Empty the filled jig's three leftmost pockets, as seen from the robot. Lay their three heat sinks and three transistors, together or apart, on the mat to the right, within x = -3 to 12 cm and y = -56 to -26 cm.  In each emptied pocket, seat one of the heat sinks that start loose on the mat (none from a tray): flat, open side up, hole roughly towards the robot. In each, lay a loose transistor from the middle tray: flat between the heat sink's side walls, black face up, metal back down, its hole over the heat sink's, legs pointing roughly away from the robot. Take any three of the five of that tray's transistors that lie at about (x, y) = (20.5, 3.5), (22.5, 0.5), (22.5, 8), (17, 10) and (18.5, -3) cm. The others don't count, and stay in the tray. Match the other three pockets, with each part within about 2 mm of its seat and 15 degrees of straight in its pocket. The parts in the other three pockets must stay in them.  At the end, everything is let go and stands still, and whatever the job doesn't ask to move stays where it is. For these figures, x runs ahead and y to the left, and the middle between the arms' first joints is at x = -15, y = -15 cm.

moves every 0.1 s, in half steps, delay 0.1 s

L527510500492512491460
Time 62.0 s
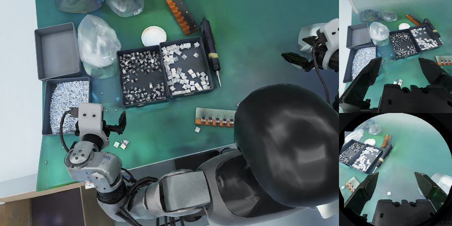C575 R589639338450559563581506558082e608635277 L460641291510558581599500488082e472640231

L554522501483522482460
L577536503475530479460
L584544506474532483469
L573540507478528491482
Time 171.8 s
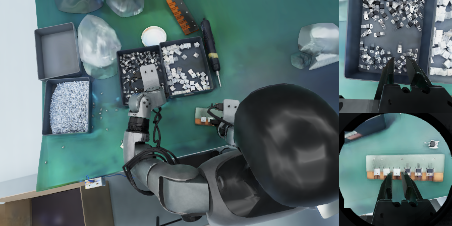C575 R543686294492589546599513491017e587637291 L484684323488587548597500523023e479644260

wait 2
R498496499
R498492499
R498488499
R499484502
R499488504
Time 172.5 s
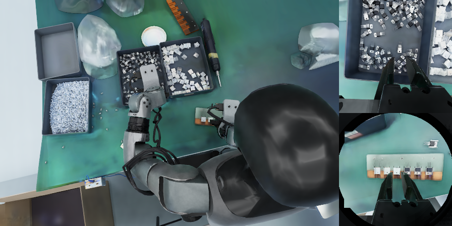C575 R543685294492589545599513492017e587636291 L484684323488587548597500523023e479644260

R498492506
R496494505
R496494505
R496496505
R496496505
R497496503
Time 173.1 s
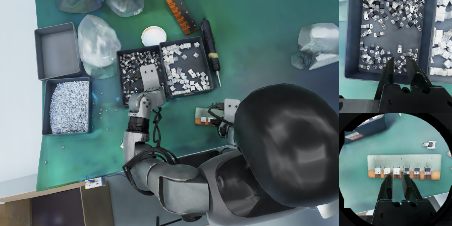C575 R543685294492589545599513491017e587636291 L484684323488587548597500523023e479644260

hold
hold
hold
hold
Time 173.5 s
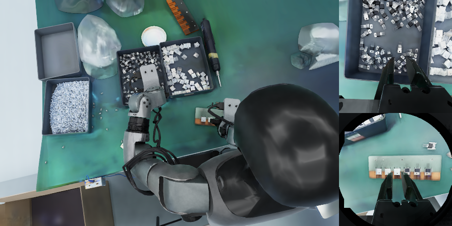C575 R543684294492589546599513492017e587636291 L484684323488587548597500523023e479644261

L497504510500504500492
L494508519500508500492
L491514522499508502500
L491518522497508501500
L493520515497506501500
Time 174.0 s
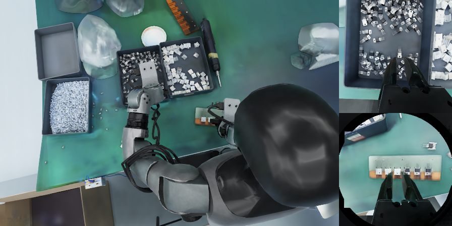C575 R543684294492589546599514492017e587636291 L483685327491586549598500519016e479642263

L494522505
L499518497
L501514498
L501510498
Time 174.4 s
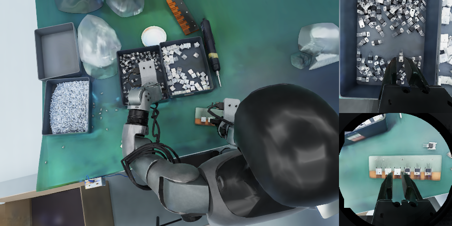C575 R543684294492589545599514492017e587636291 L482688328491587549598501518016e479641264

L503508499
L505506497
L505504497
L505504497
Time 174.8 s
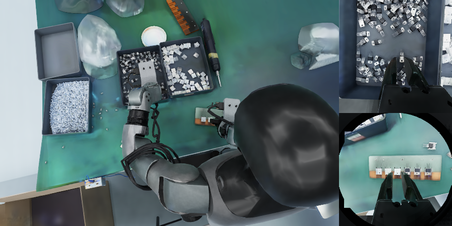C575 R543684294492589546599514492017e587636291 L482688328490586549598501518015e479642264

L505504497
L505504497
L505504497
L503504497
L503504497
L503504497
L503504497
L503504497
L503504497500500500490
L501504498500500500490
L501504498
L501504496
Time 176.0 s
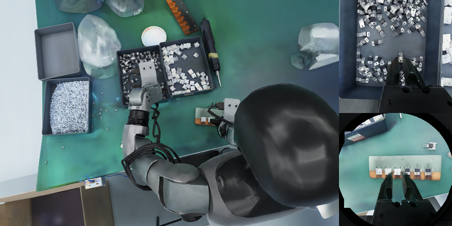C575 R543684294492589546599514492017e587636291 L482688328490586550598501518009e479642264

L501502496
L501502498
hold
hold
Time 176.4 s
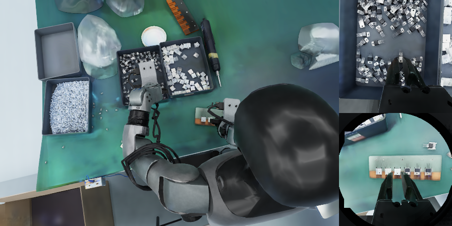C575 R543684294492589546599514492017e588635292 L482688328490586550598501518009e479642264

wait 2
R483482514497494516500 L501498498
R466462527492488533500 L501494498
R459456529487482546500 L501486498
R456460520487480555500 L500476500
R458468512489482553500e578530426 L508448494510496482500
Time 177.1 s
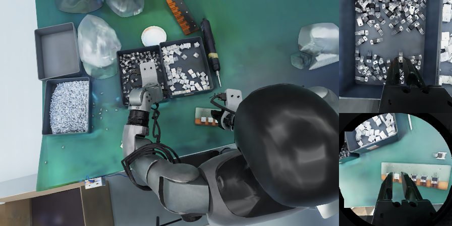C575 R538678300467586540593536498017e595632290 L483688327491588547599501516009e479642262

R459466516494482551500 L516420490521494467500
R462454532503482551500 L533398483539490443500
R468450536504484554500 L547390479550488428500
R471444537503480568500 L555384478559486420500
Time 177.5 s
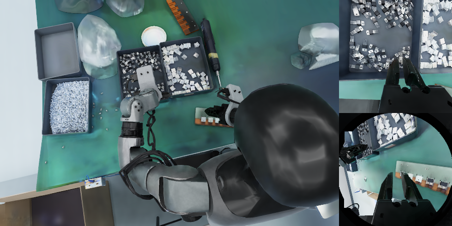C575 R530673301438572531576565503017e604639276 L490679319515581557593469520009e478646252

R474440536502478578500 L559378481565486420500e539544410
R483440528502474580500 L562378476565486420500e563546413
R483440520500474580500 L556380470562484423500
R483438514496472578500e474510523 L548388463555486432500
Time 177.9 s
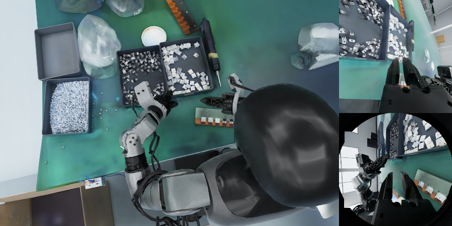C575 R525662306408533520536592514017e601644270 L504663313542542581562422509009e487652235

R482438515494470578500e456514534 L548396461548486434500
R484442516495470570500 L540418467535490448500
R488450519494470559500 L536438474527492460500
R482462511492476546500 L521462486517496480500
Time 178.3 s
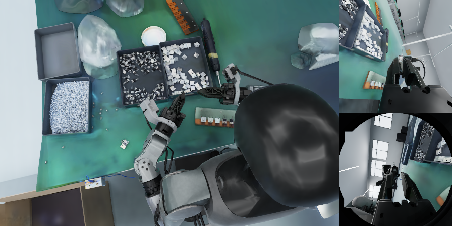C575 R521651310401490502490598516017e595645277 L511650306543507590530405493009e500655224

R478472503492480533500 L510480495509498492500
R488486498494488519500 L502488501
R496494499495494509500 L499492502
L500492500
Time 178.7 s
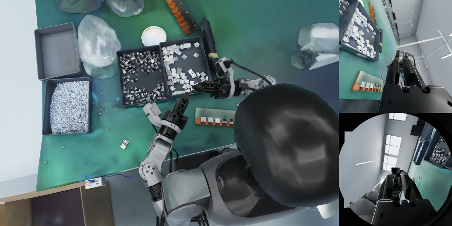C575 R518648310403477494476596512017e589643283 L513648306543503590526404491009e503655222

R500494500 L502492501
R500492500 L502494501
R500492500
R500492500
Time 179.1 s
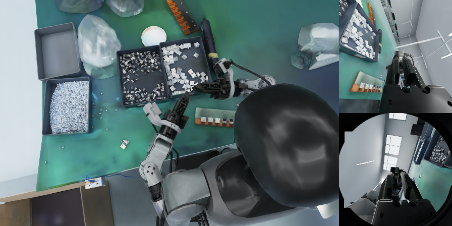C575 R518648310403476494476596511017e589643283 L513647306543502590526404490009e503655222

R500492500
R500494500
R500498500
hold
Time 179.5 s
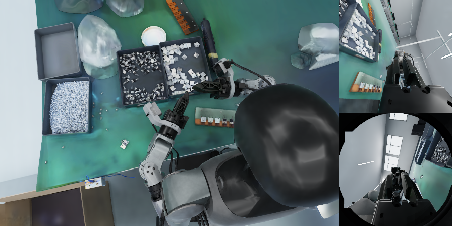C575 R518647310403475494474596511017e589643283 L513647306543502590526404490009e503655222

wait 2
R494500498
R487500494
R478500489
R475500486
R480502485
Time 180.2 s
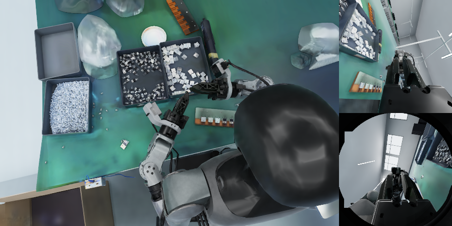C575 R514647308403475493474596511017e588644283 L513647306543502590526404490009e503655222

R483502488
R488500490
R492500493
R495502496
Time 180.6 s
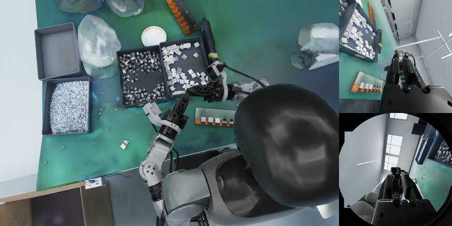C575 R512647307403475493474596511017e586645282 L513647306543502590526404490009e503655222

R497502497
R499502497
R499502497
R499502496
R499502496
hold
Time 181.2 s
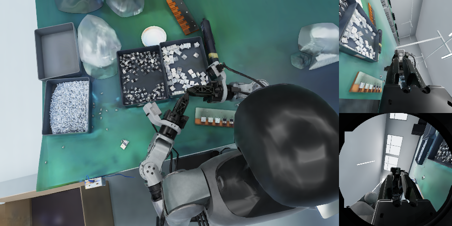C575 R512647307403475494474596511017e586645281 L513647306543502590526404490009e503655222

hold
hold
R501502498500500500483
R501500498500500500483
